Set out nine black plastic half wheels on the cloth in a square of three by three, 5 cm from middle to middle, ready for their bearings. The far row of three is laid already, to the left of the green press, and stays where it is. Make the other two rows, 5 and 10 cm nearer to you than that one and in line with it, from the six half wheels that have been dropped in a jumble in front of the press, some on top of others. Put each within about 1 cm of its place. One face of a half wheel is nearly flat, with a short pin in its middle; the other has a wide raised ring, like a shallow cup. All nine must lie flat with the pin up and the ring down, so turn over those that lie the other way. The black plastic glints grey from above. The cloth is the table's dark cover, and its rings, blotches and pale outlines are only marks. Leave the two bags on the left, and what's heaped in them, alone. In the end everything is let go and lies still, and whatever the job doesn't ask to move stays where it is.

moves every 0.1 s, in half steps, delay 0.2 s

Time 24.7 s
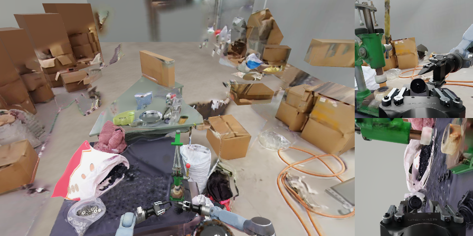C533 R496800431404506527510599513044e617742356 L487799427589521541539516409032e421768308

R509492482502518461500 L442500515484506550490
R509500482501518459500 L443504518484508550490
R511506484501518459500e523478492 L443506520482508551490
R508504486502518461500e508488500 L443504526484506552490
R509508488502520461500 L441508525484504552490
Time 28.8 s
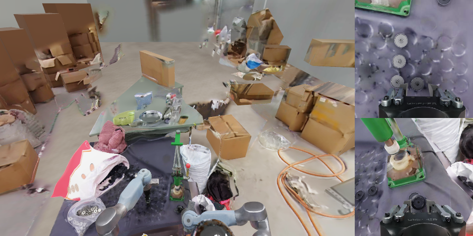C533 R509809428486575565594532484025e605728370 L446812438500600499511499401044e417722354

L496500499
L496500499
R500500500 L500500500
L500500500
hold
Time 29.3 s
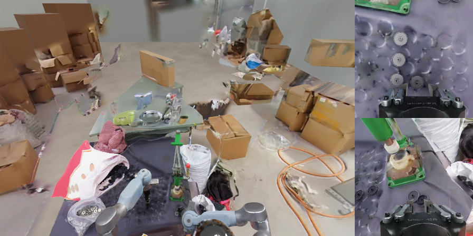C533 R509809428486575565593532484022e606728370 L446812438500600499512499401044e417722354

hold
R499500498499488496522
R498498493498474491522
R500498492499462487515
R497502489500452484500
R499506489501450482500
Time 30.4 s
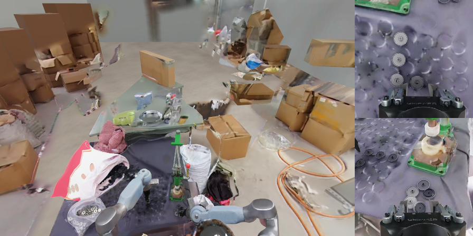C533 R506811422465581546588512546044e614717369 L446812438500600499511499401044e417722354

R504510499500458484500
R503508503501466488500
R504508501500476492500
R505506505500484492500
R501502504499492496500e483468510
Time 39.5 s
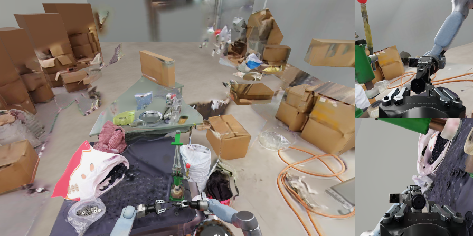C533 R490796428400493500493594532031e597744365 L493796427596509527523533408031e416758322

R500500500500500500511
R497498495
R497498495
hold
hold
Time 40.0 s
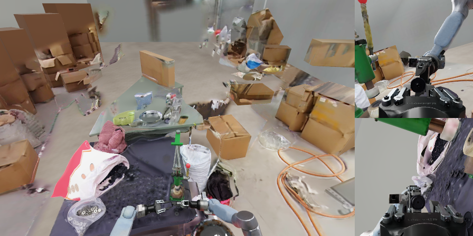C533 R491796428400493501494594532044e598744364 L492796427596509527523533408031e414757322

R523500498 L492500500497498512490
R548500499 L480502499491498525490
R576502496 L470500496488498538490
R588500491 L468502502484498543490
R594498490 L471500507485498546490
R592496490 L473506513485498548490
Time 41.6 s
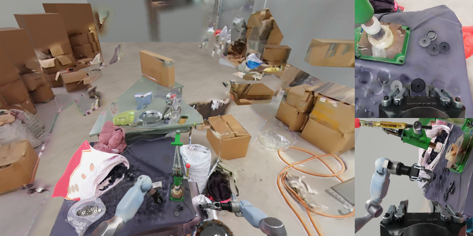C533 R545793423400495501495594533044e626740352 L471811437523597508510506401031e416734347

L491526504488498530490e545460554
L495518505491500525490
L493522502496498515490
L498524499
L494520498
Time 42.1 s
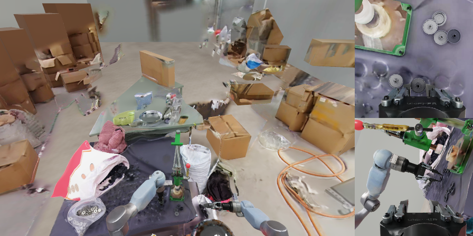C533 R546793423400494502495594533044e627743350 L471817439500600500512500401031e427728360

L497518495e501488504
L501514498e500482506
L494506500
L496502501500500500514
L500502500500500500514
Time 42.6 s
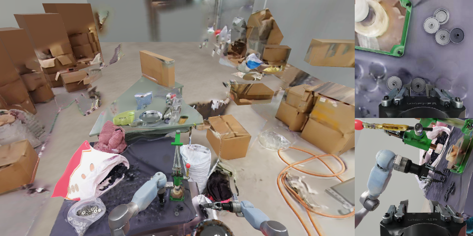C533 R546793423400494502495594533044e627743350 L470820439499600500512500401031e428727361

L500502500500502500511
hold
hold
hold
hold
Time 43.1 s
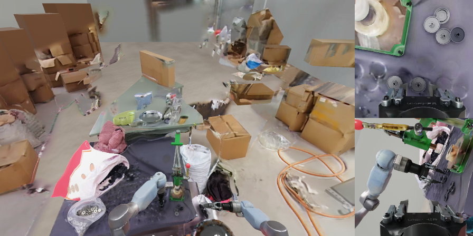C533 R546793423400494502495594533044e627743350 L470821439500600500512500401044e428725361

L498488499
L498474499
L499456502
L502450501e488454507
L501468502e492464506
L495488503
L497500497
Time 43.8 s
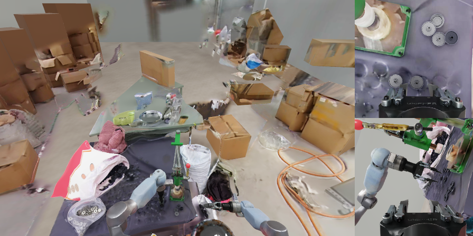C533 R546793423400494502495594533044e627743350 L471812439500600500511500401044e426721361

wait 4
R500500500500500500500 L505484497501486496500
L510468494504474493500
L528472497505486491500
L516484494505488497500e507344527
L513488491504482499500e525290536
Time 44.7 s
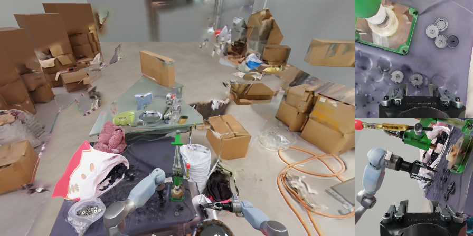C533 R546793423400494502495594533044e627743350 L472808438503600501522501402044e424714361

L481478493507474506500e534292528
L464476494507466506500e534322513
L472476490507464504500e536352504
L489476487508466502500e534386499
L514478481509468498500e528414495
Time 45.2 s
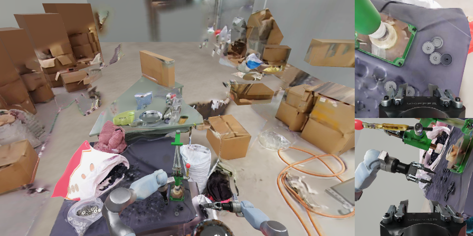C533 R546793423400494502495594533044e627743350 L479806435509599505538501408044e428690364

L535484472508468494500
L549494466508462492500
L559502458508454488500e496486493
L562514457508454488500e499498498
L561522461509456488500
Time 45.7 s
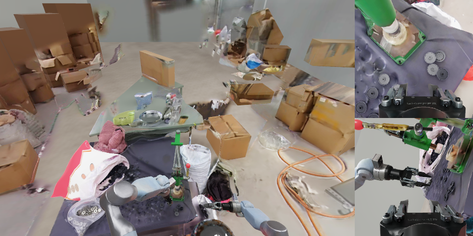C533 R546793423400494502495594533044e627743350 L488803429511598517571504430044e431675363

L551532466508460488500
L541536470505466489500
L526534482505472491500e511520511
L520532487504478493500e511520511
L506528493503484497500
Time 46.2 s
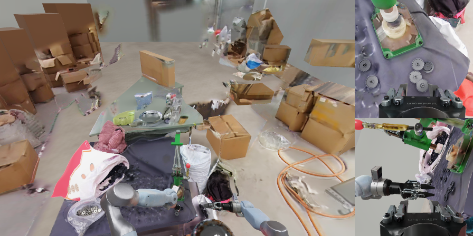C533 R546793423400494502495594533044e627743350 L498810423513595529591500460044e431679364

L507524491501488496500
L507510498503492497500
L506502500
L504500501
hold
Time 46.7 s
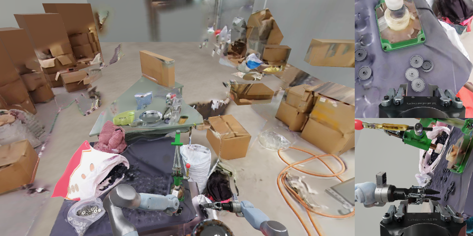C533 R546793423400494502495594533044e627743350 L499814422511594532595499468044e432683366

hold
L503498503
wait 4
L499510502
L499522504
L501526502
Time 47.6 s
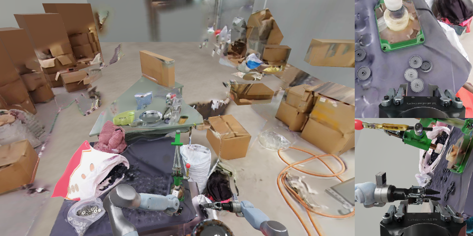C533 R546793423400494502495594533044e627743350 L499815422512594532595499469044e432684366

L500524500
L498518499
L498516499
L500512500
L500508500
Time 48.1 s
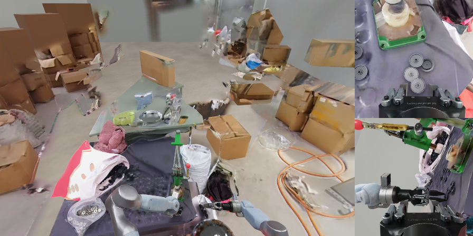C533 R546793423400494502495594533044e627743350 L499820423512594532595499469044e433686367

L500504500499502502477
L500502500499502502477
L498502499500502500485
L498502499500500500491
L496502499499500502491
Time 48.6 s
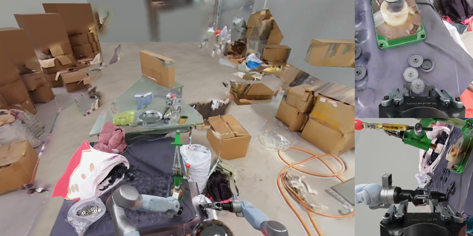C533 R546793423400494502495594533044e627743350 L500821423512594532595499468031e434687367

L499502498499500502491
L499488498
L498476499
L500456500e479482486
L504442501e474478482
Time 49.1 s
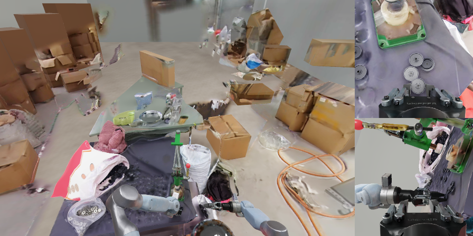C533 R546793423400494502495594533044e627743350 L499819422511594532595500469031e433686367

L508460502
L508482502
L502496499
hold
hold
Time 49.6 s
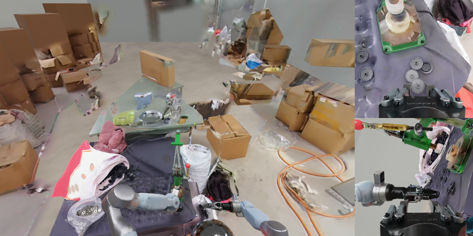C533 R546793423400494502495594533044e627743350 L499812422511594532595500469031e430683365

hold
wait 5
L474490503496504499490
L450480507494508498490
L409482521494510498490
L388492521492514498490
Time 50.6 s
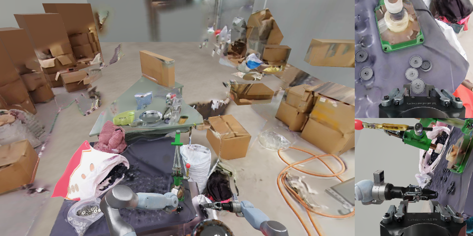C533 R546793423400494502495594533044e627743350 L495810422513595529594498465031e427682362

L386512523492512500490
L405526520494510500490
L439540512494506498490
L462550504494504500490e520506518
L482544499e531498523
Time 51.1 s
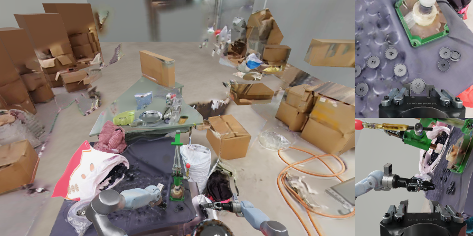C533 R546793423400494502495594533044e627743350 L473814426519596520588492454031e419681356

L489530503
L495520503
L498518501
L499512502e523488513
L498508501e527482514
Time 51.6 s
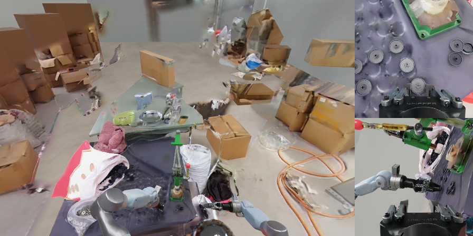C533 R546793423400494502495594533044e627743350 L471819426518597519588492453031e422682359

L495502503502502501514
L495502503502500501514
L497502503502500501511
hold
hold
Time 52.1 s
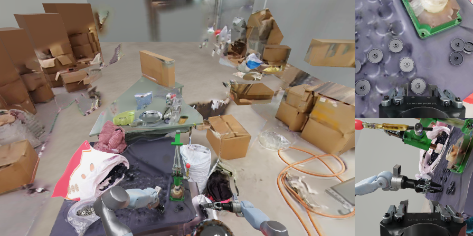C533 R546793423400494502495594533044e627743350 L471820426519596519588492453044e424681360

hold
hold
L500486500
L501474498
L500458500
L500450500e509456490
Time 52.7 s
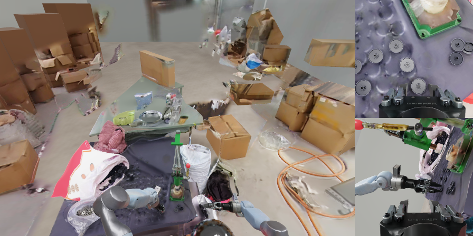C533 R546793423400494502495594533044e627743350 L471818426519596520588493453044e424679360

L499468502e513466497
L501488502
hold
hold
hold
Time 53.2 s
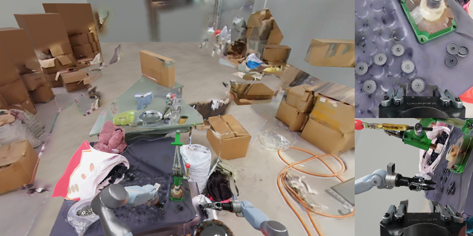C533 R546793423400494502495594533044e627743350 L471812426518596519588493453044e425673359

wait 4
L516488502502514501500
L532478505504528499500
L556480507506540500500
L570488509507548498500e548488523
L580498511507550498500e554498529
L569508513508550500500
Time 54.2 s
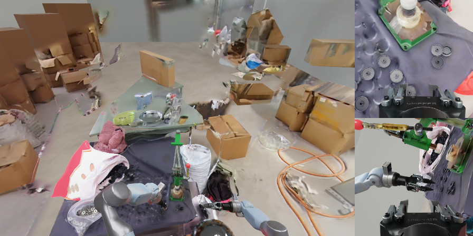C533 R546793423400494502495594533044e627743350 L483809427526595517571493430044e430672361

L564518509506544500500
L552522508506536500500
L531524507504526499500
L515524504502518499500
L501516504502508501500e495518505
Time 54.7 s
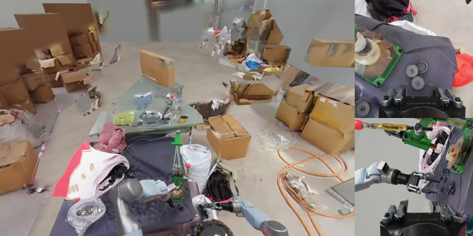C533 R546793423400494502495594533044e627743350 L498813429532594512538498408044e441674367

L496508501e492512500
hold
hold
L496502501
L496502501
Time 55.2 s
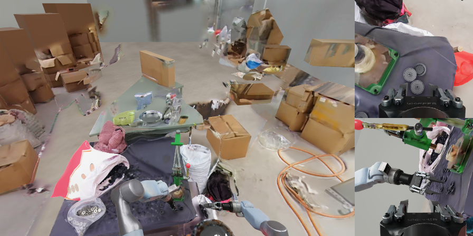C533 R546793423400494502495594533044e627743350 L498814429532594511536499407044e441677368

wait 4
L500512500
L498522499
L501526498
L502522501
L502518501
